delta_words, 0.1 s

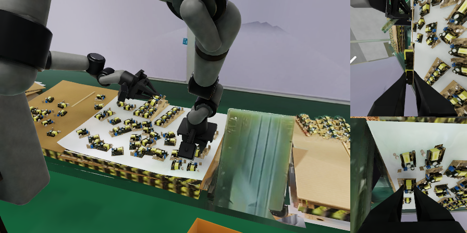R 68 482 672, 7 97 24, -93 -2 35, 23. L -70 396 869, 87 43 -24, -41 90 11, 16. Camera 522, 0 48 88, 100 0 0

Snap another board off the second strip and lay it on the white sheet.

R right 1 down 7 near 1 tipaway 0 close 23 L close 16
